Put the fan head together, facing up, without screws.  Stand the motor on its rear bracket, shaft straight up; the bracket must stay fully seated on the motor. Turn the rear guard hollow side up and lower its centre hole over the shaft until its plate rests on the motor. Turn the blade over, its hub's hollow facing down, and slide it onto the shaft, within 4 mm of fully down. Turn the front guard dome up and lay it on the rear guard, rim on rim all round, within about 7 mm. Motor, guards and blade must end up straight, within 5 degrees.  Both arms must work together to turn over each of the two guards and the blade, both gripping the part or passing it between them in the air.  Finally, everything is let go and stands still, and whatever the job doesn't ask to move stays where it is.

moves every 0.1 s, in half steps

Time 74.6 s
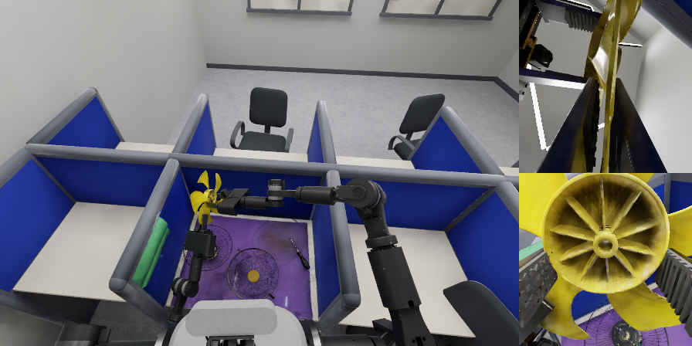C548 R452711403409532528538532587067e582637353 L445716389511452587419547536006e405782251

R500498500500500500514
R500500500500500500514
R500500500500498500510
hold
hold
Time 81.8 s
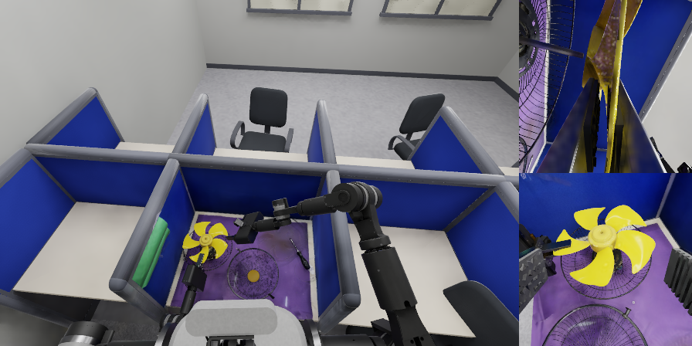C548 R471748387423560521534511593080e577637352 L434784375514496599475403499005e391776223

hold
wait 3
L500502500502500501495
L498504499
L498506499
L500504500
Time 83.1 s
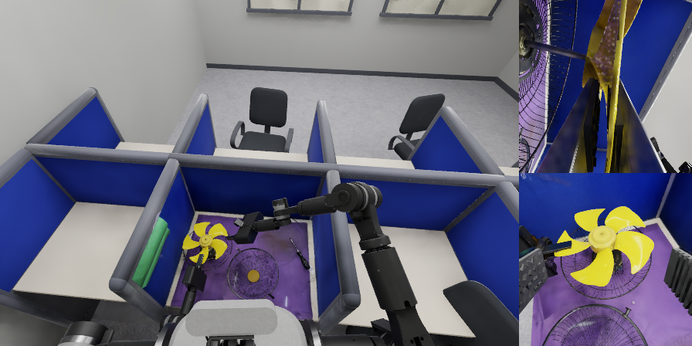C548 R471748387423560521534511593080e577637352 L433786374514495599476403498005e390776223

L500506500
L500506500
L500500500
L500500500
hold
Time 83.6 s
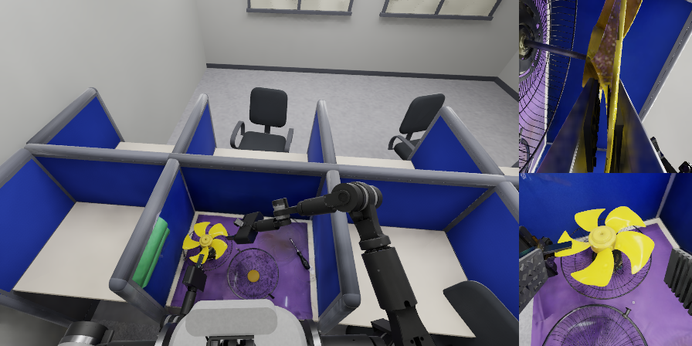C548 R471748387423560521534511593080e577637352 L433786374514494599475403498005e390776223

hold
L500494500
L500486500
L500488500
hold
hold
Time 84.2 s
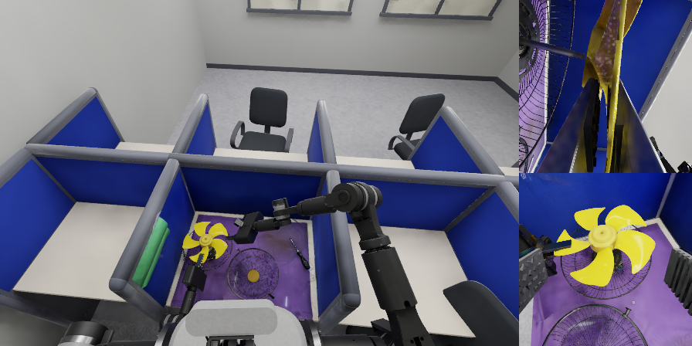C548 R471748387423560521534511593080e577637352 L434785375514495599476403498005e390776223

hold
L500502500
L501504498
L501504498
L500504500
L500504500
L500504500
L502506501
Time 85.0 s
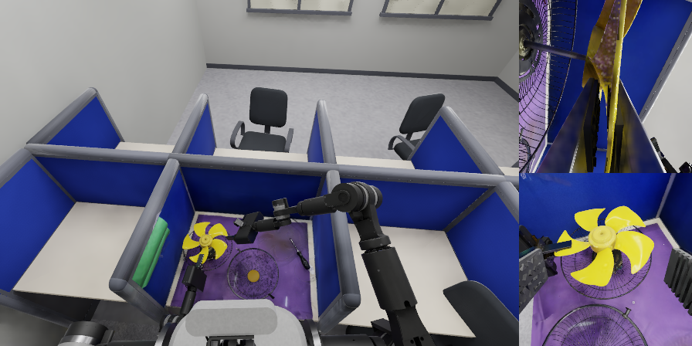C548 R471748387423560521534511593080e577637352 L433786374514495599476403498005e390776223

L502506501
L500504500
L500500500
hold
hold
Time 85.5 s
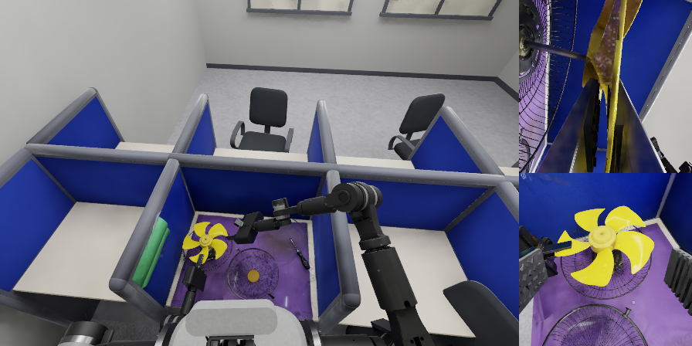C548 R471748387423560521534511593080e577637352 L433786374514495599476403498005e390776223

hold
L500494500
L500486500
L500490500
L500496500
hold
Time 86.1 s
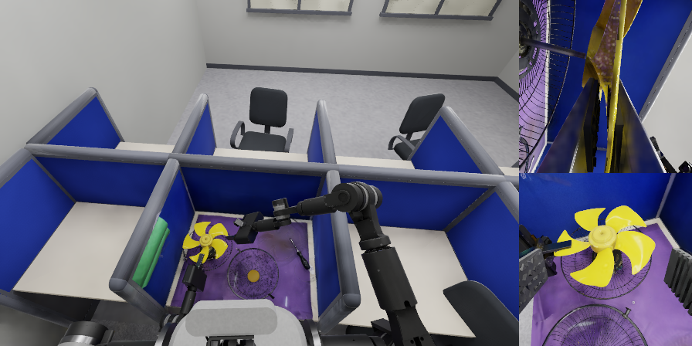C548 R471748387423560521534511593080e577637352 L434785375514495599476403499005e390776223

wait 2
L500502500
L500504500
L500504500
L500504500
L500504500
L500506500
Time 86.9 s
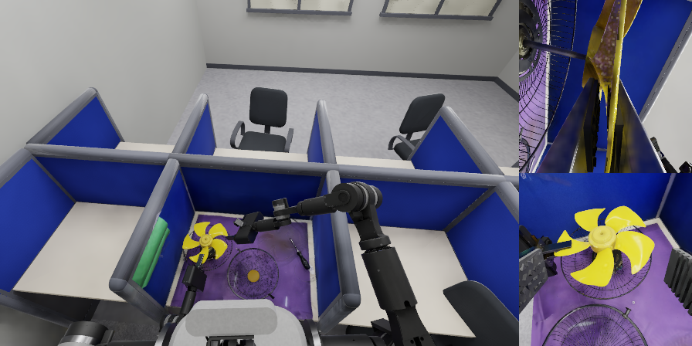C548 R471748387423560521534511593080e577637352 L433786374514495599476403499005e390776223

L500506500
L500506500
L500504500
L500504500
L500500500
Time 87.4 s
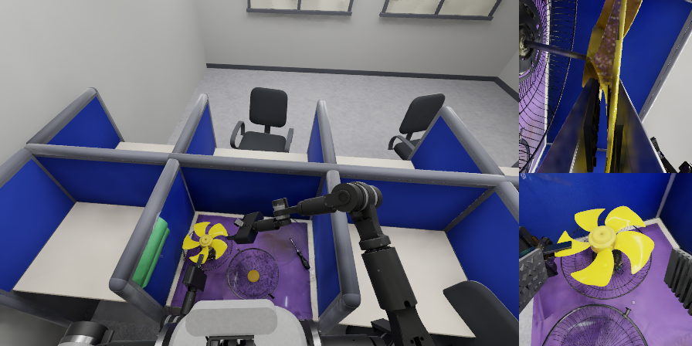C548 R471748387423560521534511593080e577637352 L433786374514494599476403498005e390776223

hold
hold
hold
L500494500
L500486500
L500490500
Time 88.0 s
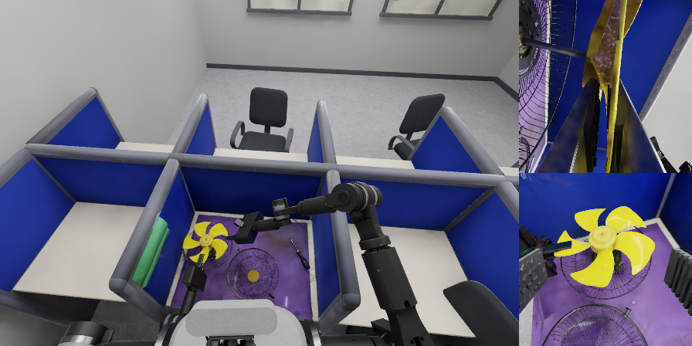C548 R471748387423560521534511593080e577637352 L434785374514495599476403499005e390776223

L500496500
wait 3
L502502501
L502504501
L500506500
L500506500
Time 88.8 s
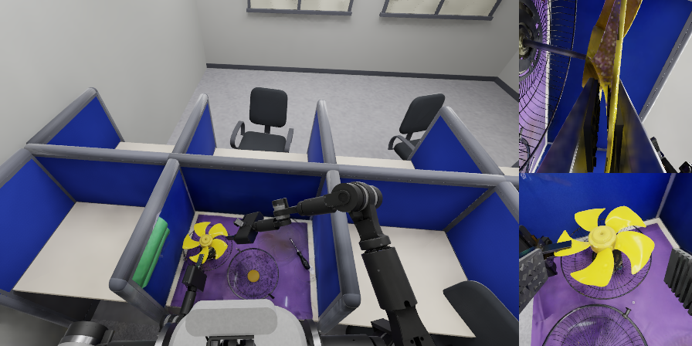C548 R471748387423560521534511593080e577637352 L433785374514495599476403499005e390776223

L500504500
L500504500
L500504500
L501504498
L501506498
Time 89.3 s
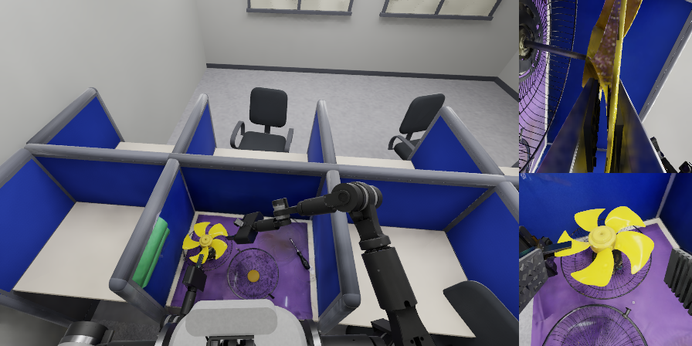C548 R471748387423560521534511593080e577637352 L433786374514494599476403498005e390776223

L502506501
L500500500
L500500500
hold
hold
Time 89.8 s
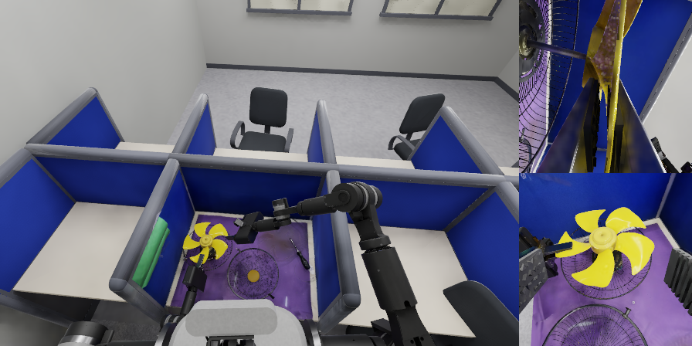C548 R471748387423560521534511593080e577637352 L434786375514495599476403498005e390776223

hold
hold
L500492500
L500484500
L500488500
hold
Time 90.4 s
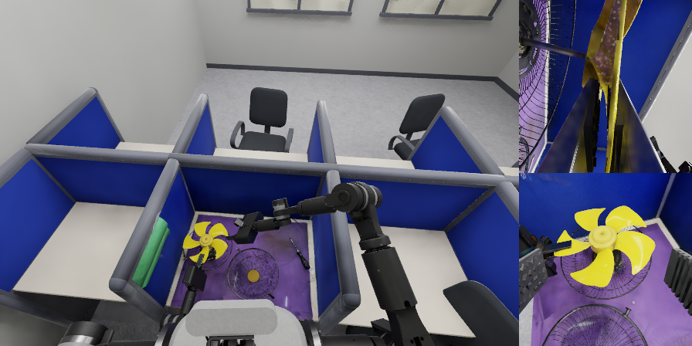C548 R471748387423560521534511593080e577637352 L434785375514495599476403499005e390776223

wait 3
L501502498
L501504498
L500504500
L500504500
L500504500
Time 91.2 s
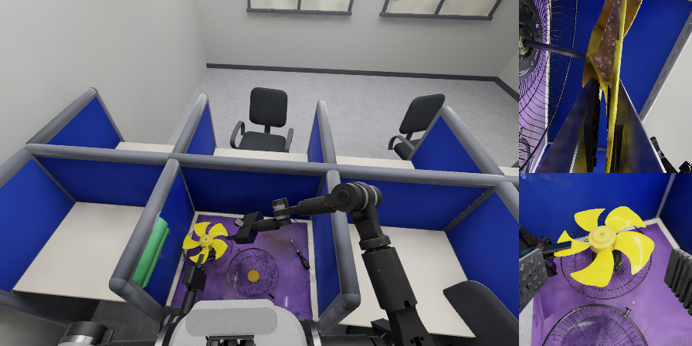C548 R471748387423560521534511593080e577637352 L434786374514495599476403499005e390776223

L502506501
L502506501
L500506500
L500500500
L500500500
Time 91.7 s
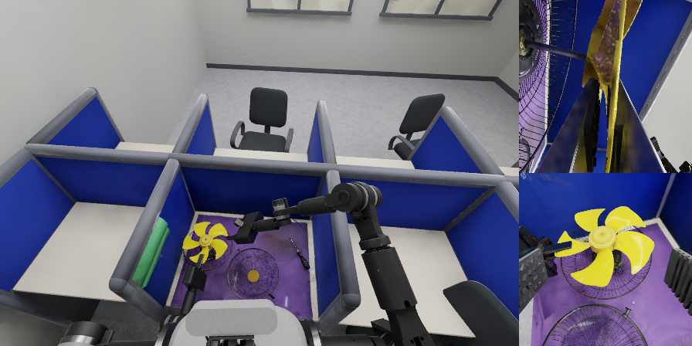C548 R471748387423560521534511593080e577637352 L433786374514494599476403498005e390776223

hold
hold
L500498500
L502494501
L502494501
L500496503
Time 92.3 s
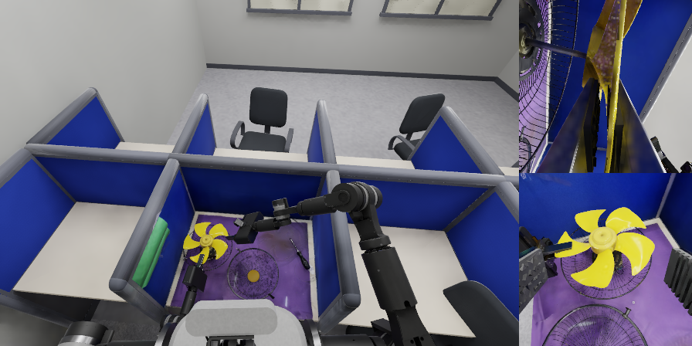C548 R471748387423560521534511593080e577637352 L434786374514495599476403499005e390776223

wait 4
L500502500
hold
L500504500
L500506500
L500506500
L500504500
hold
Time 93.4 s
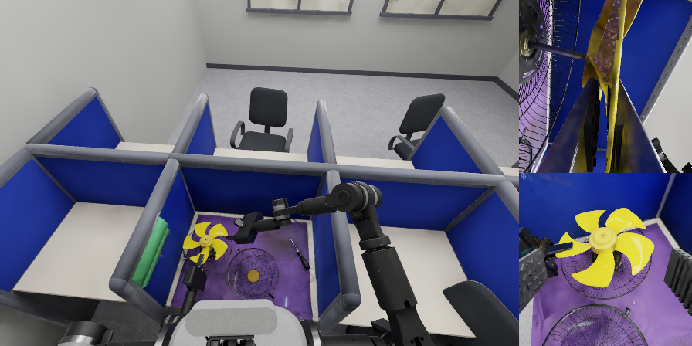C548 R471748387423560521534511593080e577637352 L434787375514495599476403499005e390776224

L500502500
L500504500
L500506500
L501506498
L500504500
L502504501
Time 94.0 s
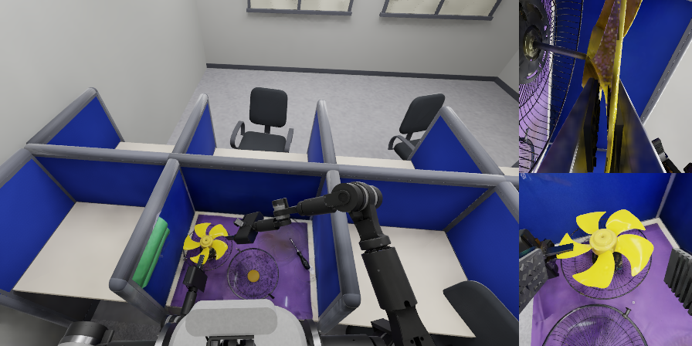C548 R471748387423560521534511593080e577637352 L434788375514495599476403499005e390777224

L500504500
L500504500
L500504500
L500506500
L500506500
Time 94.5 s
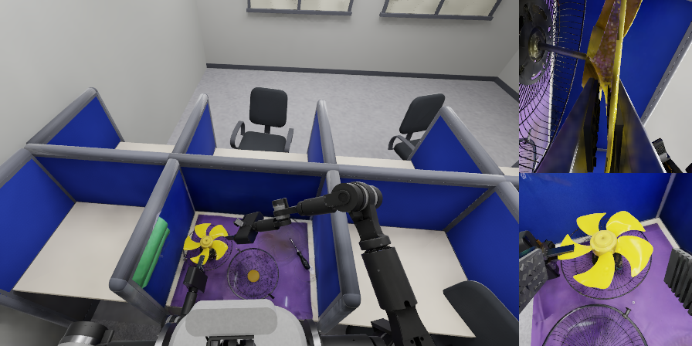C548 R471748387423560521534511593080e577637352 L434789375514495599476403499005e390777224

L500504500
L500504500
L500504500
L502504501
L502506501
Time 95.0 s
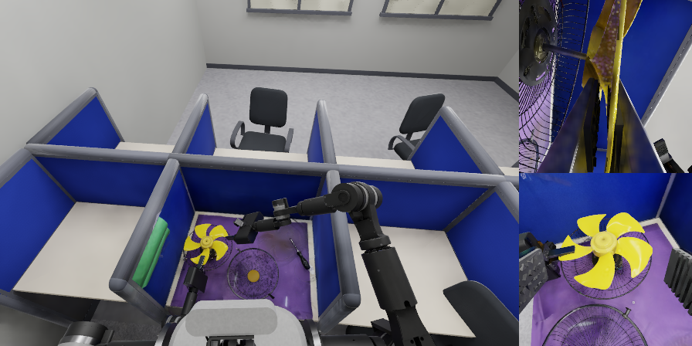C548 R471748387423560521534511593080e577637352 L434791375514495599476403499005e390777224

L500506500
L500504500
L500504500
L500504500
L500504500
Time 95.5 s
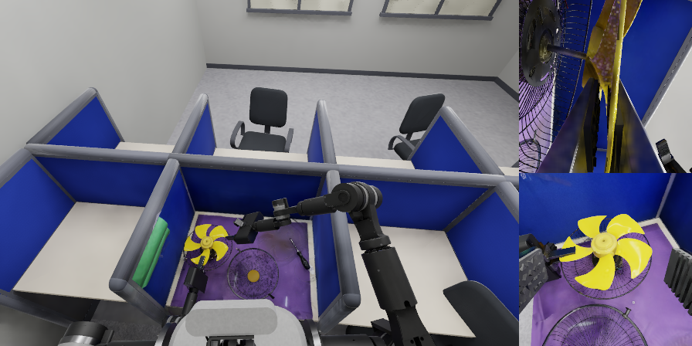C548 R471748387423560521534511593080e577637352 L434792375514495599476403499005e390777225

L500506500
L500504500
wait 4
L500502500
L500504500
L500504500
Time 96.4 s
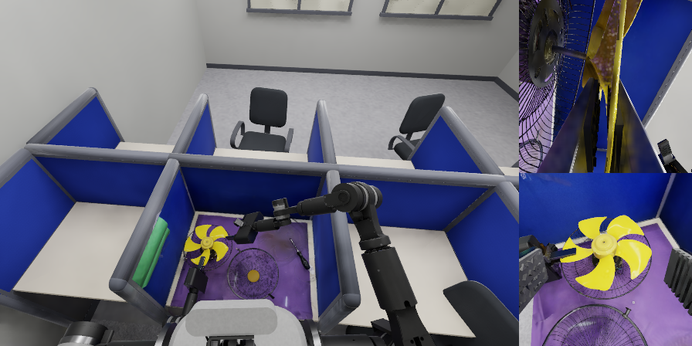C548 R471748387423560521534511593080e577637352 L434793375514495599476403499005e390777225

L500504500
L500506500
hold
hold
L500504500
